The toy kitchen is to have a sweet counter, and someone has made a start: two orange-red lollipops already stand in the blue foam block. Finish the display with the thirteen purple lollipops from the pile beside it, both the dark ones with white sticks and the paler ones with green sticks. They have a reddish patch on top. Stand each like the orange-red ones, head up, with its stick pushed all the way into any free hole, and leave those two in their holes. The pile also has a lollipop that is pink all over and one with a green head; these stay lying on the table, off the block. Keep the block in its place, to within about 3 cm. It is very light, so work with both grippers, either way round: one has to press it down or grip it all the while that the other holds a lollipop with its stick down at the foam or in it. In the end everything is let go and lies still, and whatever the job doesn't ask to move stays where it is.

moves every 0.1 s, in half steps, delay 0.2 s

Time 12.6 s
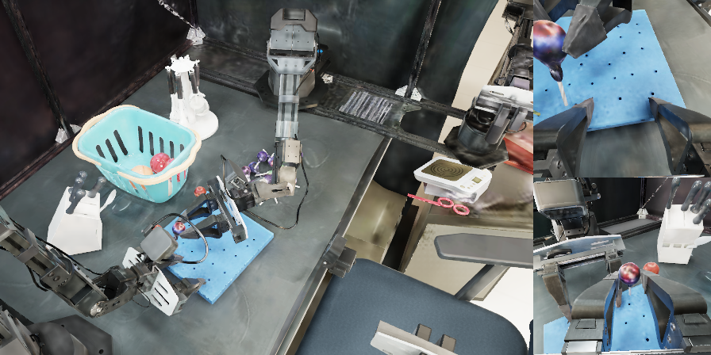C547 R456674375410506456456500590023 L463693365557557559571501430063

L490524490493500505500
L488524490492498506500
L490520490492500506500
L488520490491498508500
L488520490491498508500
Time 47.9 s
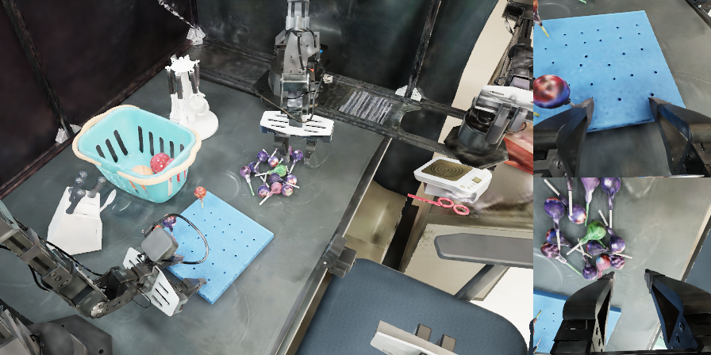C547 R518675425504599512598498482033 L463693365557557559571501430063

R506510502504496501500 L488522490492498506500
R503510503 L488520490492500506500
R503510503 L488522490491498508500
R503510500 L488520490491498508500
R502508501 L486520489491498508500
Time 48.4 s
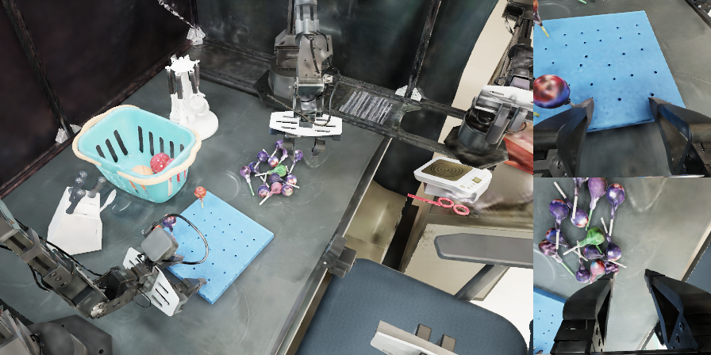C547 R520676426501599515599501488033 L463693365557556559571501430063

R502504501 L486522489492500506500
L487524487492500506500
L486526489492498506500
L488524490492498506500
L488522490492498506500
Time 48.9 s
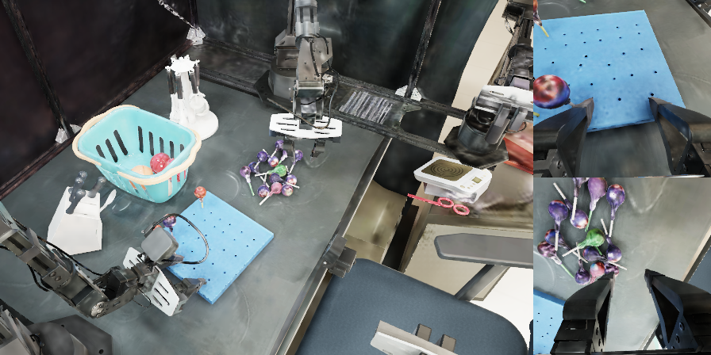C547 R520676427501599517599501488033 L463693365557557559571501430063

L488522490491498508500
L486522489491498508500
R504504529493500515511 L487520487491500508500
R506510562484500529511 L488520490492500506500
R510512583465496539506 L486522489492498506500
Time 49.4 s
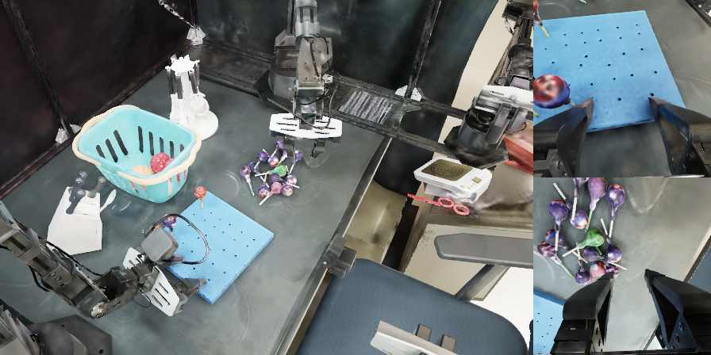C547 R520677428499599516599503487037 L463693365557557559571501430063

R506514588450494545500 L488524490492498506500
R502520582445488532500 L488524490492498506500
R499526580445480520500 L488524490492498506500
R491544565461484504500 L486524489491498508500
R488562552477488494500 L486522489491500508500
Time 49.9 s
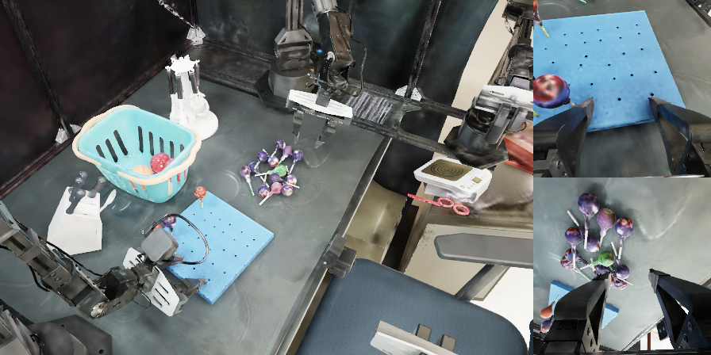C547 R522680445474595481596523485043 L463693365557556559571501430063

R484570526492498494500 L488520490491500508500
R479568506498504499500 L488520490492500506500
R478562498503506503500 L488522490492498506500
R481552498505504504500 L488522490492498506500
R486536504506502502500 L486522491492498506500
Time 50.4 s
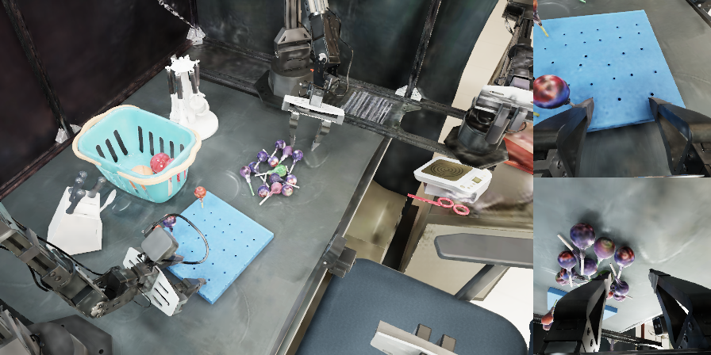C547 R521691448478592469597518485043 L463693365557557559571501430063

R490522510 L488522490492498506500
R491514511 L488522490492498506500
R490512512 L486522491492498506500
R491512511 L488522490492498506500
R493512512 L488522490492498506500
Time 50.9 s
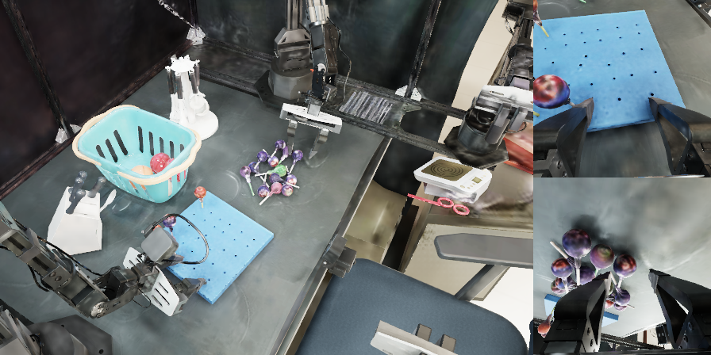C547 R520694447477592470597519484043 L463693365557557559571501430063

R494508511 L486522489492500506500
R496504505 L488522490492500506500
R497504503 L488522490492498506500
L488522490492498506500
L488522490492498506500
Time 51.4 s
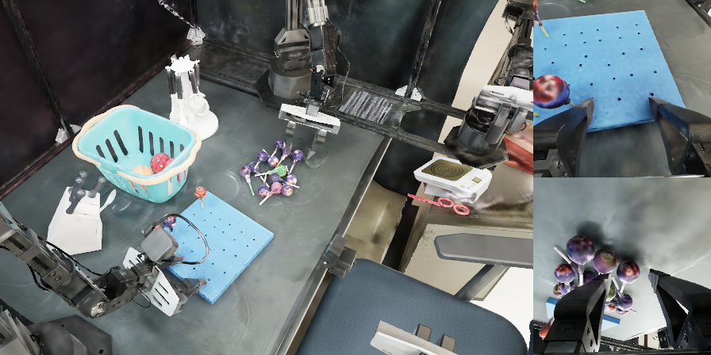C547 R519695448476593471597520484043 L463693365557557559571501430063

L486524489491498508500
L486522491492498506500
R499500502500500500460 L488522490492500506500
R500500500500500500460 L486524491492498506500
R500500500500500500472 L488522490492498506500
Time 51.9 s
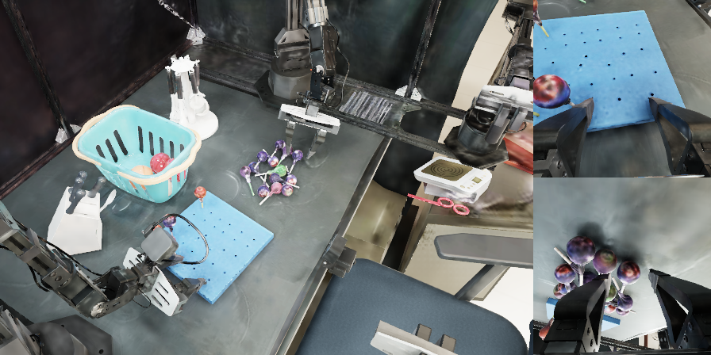C547 R519696449476593471597520484029 L463693365557557559571501430063

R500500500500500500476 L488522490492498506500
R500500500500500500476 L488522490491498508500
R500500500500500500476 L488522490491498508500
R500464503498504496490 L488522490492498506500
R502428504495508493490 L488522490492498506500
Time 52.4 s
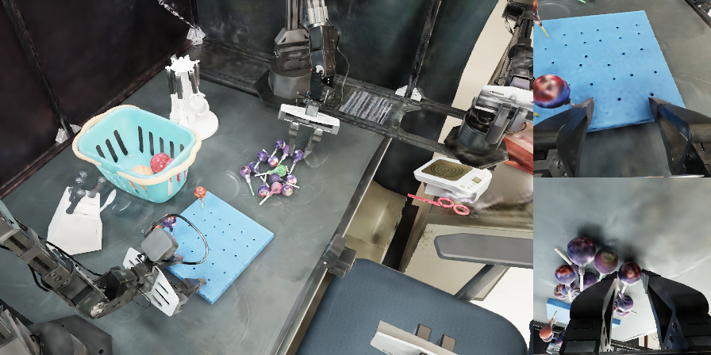C547 R519696449476593471597520484025 L463693365557557559571501430063

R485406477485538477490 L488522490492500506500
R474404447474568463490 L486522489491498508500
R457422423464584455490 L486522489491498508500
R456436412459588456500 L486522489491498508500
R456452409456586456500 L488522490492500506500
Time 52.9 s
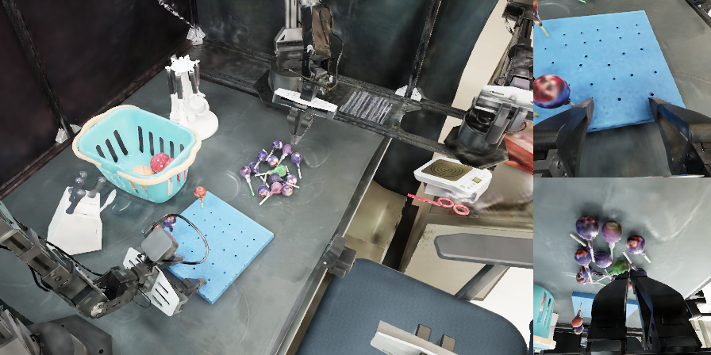C547 R514680444483593468587499451000 L463693365557557559571501430063

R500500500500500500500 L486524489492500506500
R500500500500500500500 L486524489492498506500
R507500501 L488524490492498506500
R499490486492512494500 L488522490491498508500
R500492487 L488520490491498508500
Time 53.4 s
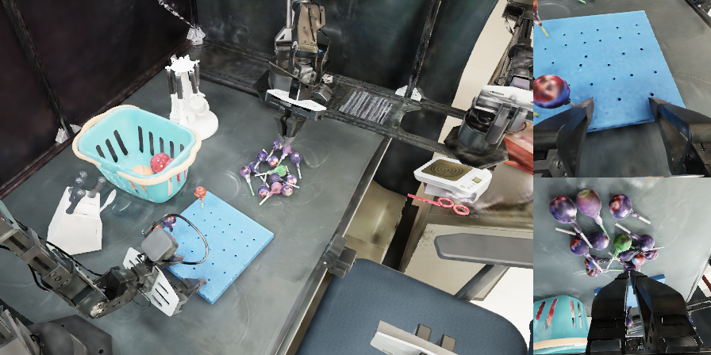C547 R510678439485591462570483431000 L463693365558556559571501430063

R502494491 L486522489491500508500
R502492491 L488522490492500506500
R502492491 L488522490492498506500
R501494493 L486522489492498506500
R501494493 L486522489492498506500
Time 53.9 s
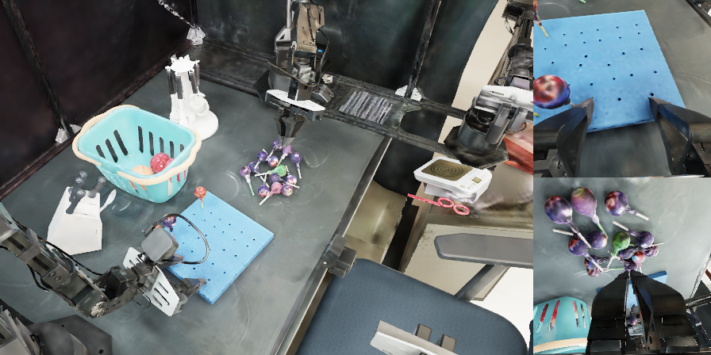C547 R510678438485591462569482430000 L463693365557557559571501430063

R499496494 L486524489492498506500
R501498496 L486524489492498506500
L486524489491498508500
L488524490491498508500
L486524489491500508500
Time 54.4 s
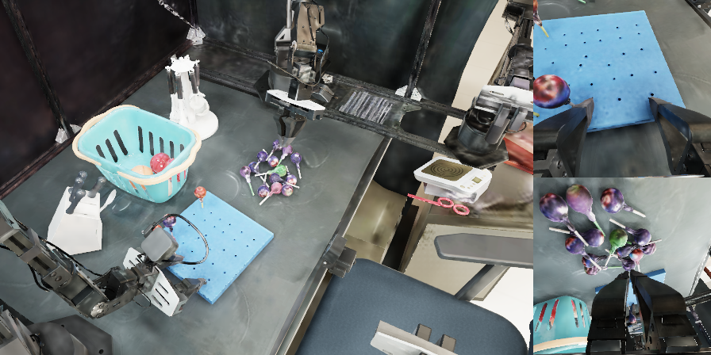C547 R510677437485591461569481430000 L463693365557556559571501430063

L488522490491500508500
R513502516506476508540 L488522490491498508500
R526506532513454516540 L488520490492498506500
R533512542519432524533 L488520490492498506500
R537516546521420528512 L486522489492498506500
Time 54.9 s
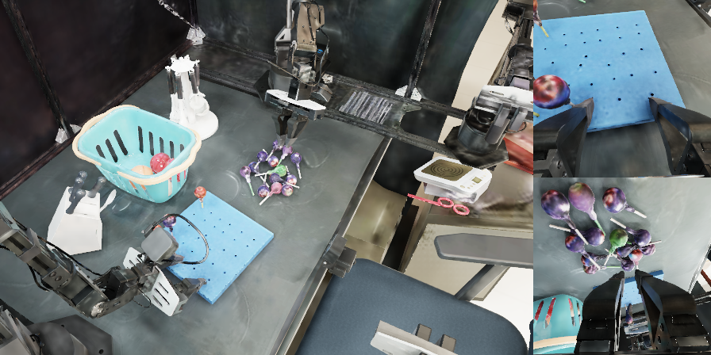C547 R511677438485591461577486438031 L463693365557557559571501430063

R533522545524418527500 L486522489491498508500
R530524543524420525500 L486524489491498508500
R523534532523428519500 L486524489492500506500
R518546528523434513500 L488524490492500506500
R509562515518456507500 L488524490492498506500
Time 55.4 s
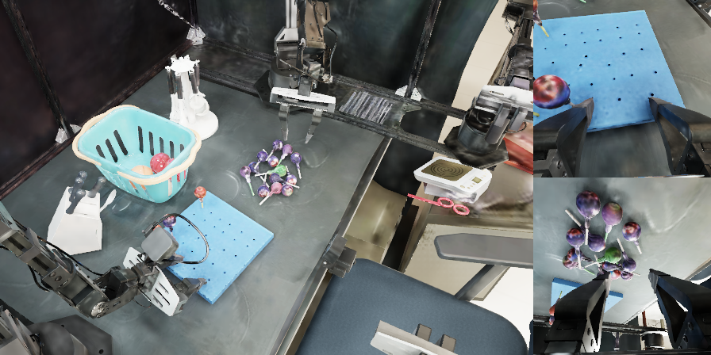C547 R518680445489594468599510495043 L463693365557557559571501430063

R500572503512476505500 L486524489491498508500
R494568498507492504500 L488520490492498506500
R493560499506496502500 L489522488491500508500
R495538506 L488522490491500508500
R495520512 L488522490492498506500
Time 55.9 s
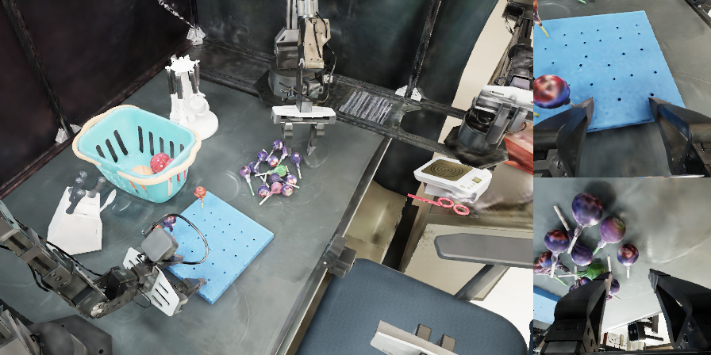C547 R519692444492596473598513515043 L463693365557557559571501430063

R497510513 L486520491492498506500
R496510515 L486522491492498506500
R496510515 L488522490492498506500
R497510513 L486522489492498506500
R498506509 L486522491492498506500
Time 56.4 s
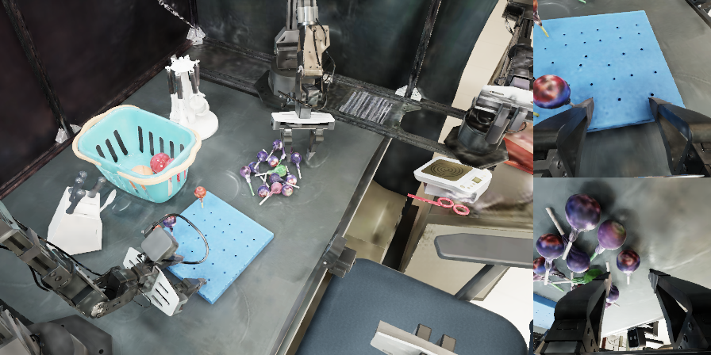C547 R519694444492596473598513516043 L463693365557557559571501430063

R498502506 L488522490492500506500
R499502504 L488522490492498506500
L486522489491498508500
L486522489491498508500
L488522490492498506500
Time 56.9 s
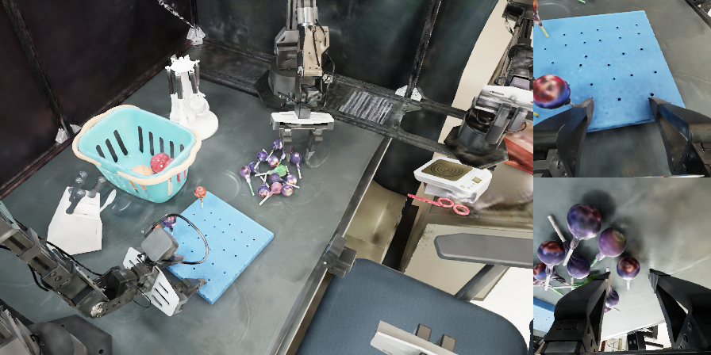C547 R519695445491596474598513516043 L463693365557557559571501430063

L486524489492500506500
L488524490492500506500
L486524489491498508500
R497502510 L488522490492498506500
R492506519 L486524489491498508500
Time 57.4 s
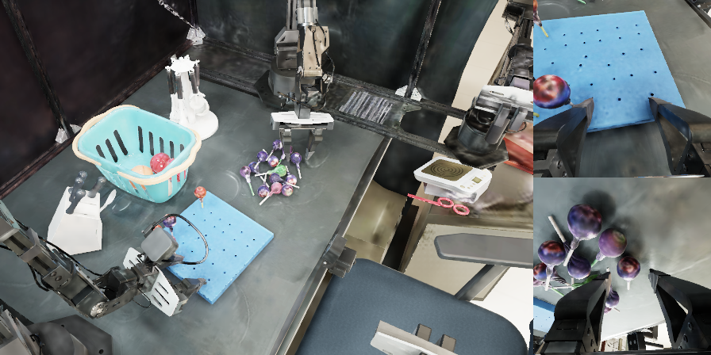C547 R519695445491596474598513516043 L463693365558556559571501430063

R491502514 L486524489491498508500
R498498506 L486524489491498508500
L487524487491500508500
L486524489491500508500
L486524489491498508500
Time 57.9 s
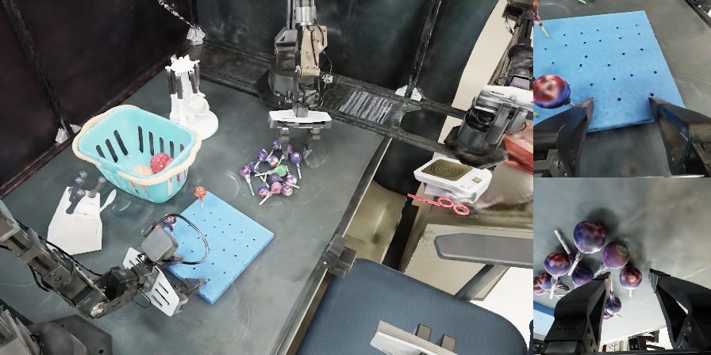C547 R517696448491596475598513515043 L463693365558556559571501430063

R503496497 L488522490491498508500
R501498498 L488520490492498506500
L486522489491498508500
L486522489491498508500
R501498498500500500460 L488522490492498506500
R500500500500500500460 L486522489492500506500
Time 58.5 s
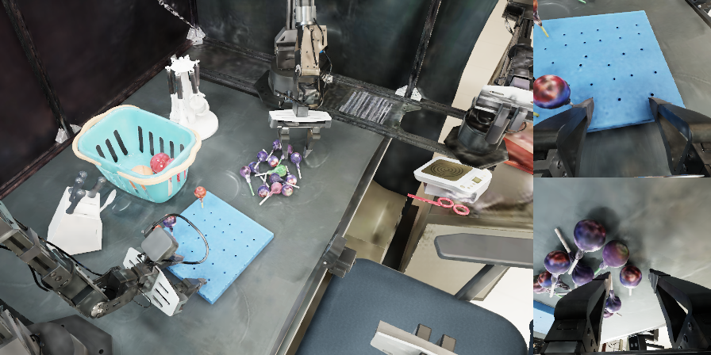C547 R518696448491596474598513516043 L463693365557557559571501430063

R500500500500500500472 L486524489492500506500
R500500500500500500478 L486524491492498506500
R500500500500500500478 L488524490492498506500
R500500500500500500478 L488524490491498508500
R496464502498506499490 L488522490491498508500
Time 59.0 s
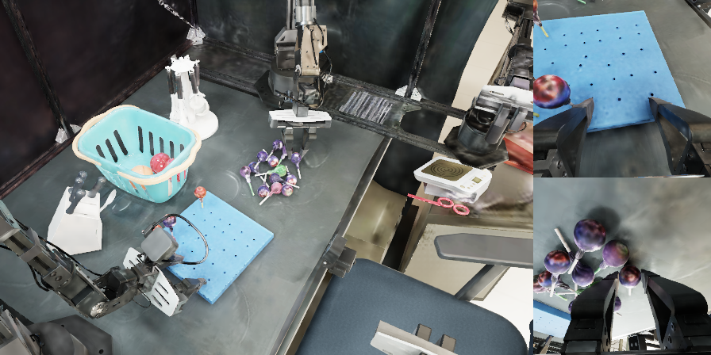C547 R518696448491596474598513516024 L463693365558556559571501430063

R495428503495510496490 L488522490491498508500
R481408479484542484490 L488520490491498508500
R465406451474572471490 L488520490492498506500
R455424429468590463490 L486520489492498506500
R453442422464594462490 L486522489492500506500
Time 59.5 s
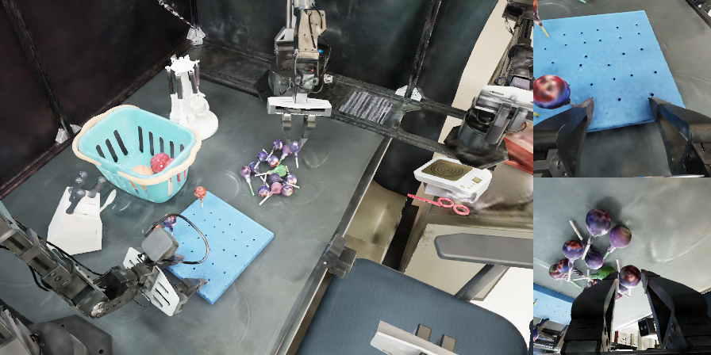C547 R515683446493595469600506494024 L463693365557557559571501430063

R456456418461590460490 L486524489492500506500
R458464419457588457490 L486524489492498506500
R458472422457586452490 L486526489491498508500
R460476423455582450490 L486524489491498508500
R460478426454580446490 L486524489491498508500
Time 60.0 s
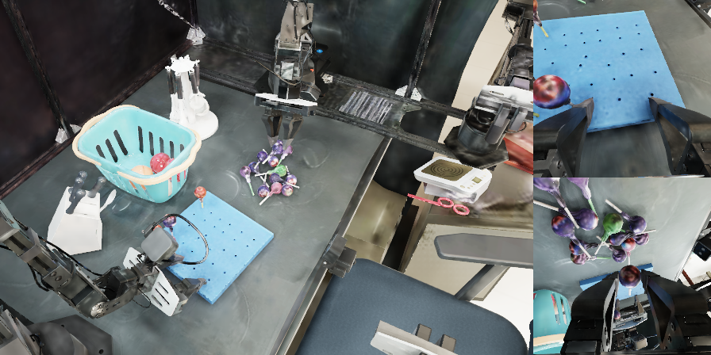C547 R505674431493585448568466435024 L463693365558556559571501430063

R462478427452580445490 L486524489491498508500
R462484433452578442490 L486526489491500508500
R462486435450576441490 L488524490492500506500
R460490439449574440490 L486524489491498508500
R459490440447574438490 L488524490491498508500
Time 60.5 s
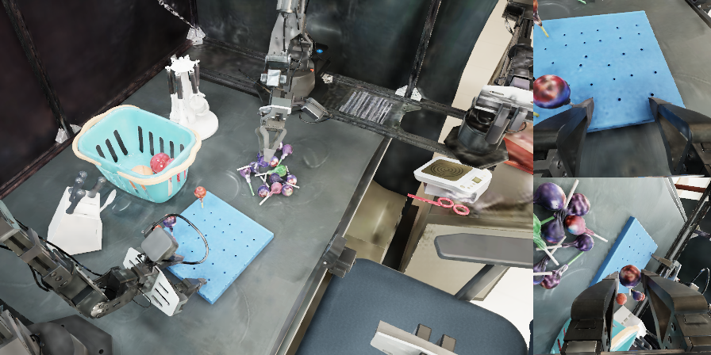C547 R498670416487566426501425433024 L463693365558556559571501430063

R458490437444570439490 L488524490491498508500
R460490436443568437490 L486524489491498508500
R460484426438562436490 L486522489491500508500
R460478423434560438490 L488520490491498508500
R454480418431558438490 L488520490491498508500
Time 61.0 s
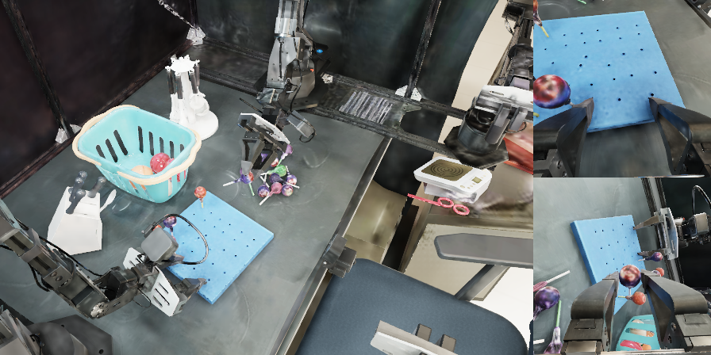C547 R488670403470544415437424483024 L463693365558556559571501430063

R452478414429554439490 L486522489492498506500
R445484406427550440490 L486524489492500506500
R440484399426548442490 L486524489492500506500
R441490402433540450490 L486526489491498508500
R444496405439536458490 L486524489491498508500
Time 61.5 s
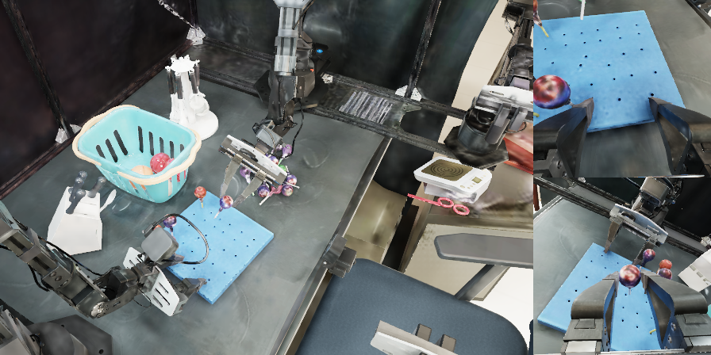C547 R476670385449519416416470544024 L463693365558557559571501430063

R453502422458524476490 L488524490492498506500
R459502440472516487490 L488524490492498506500
R475492464484508494490 L486524489491498508500
R484482482488506498490 L486522489491498508500
R489476491491504498490 L488520490491498508500
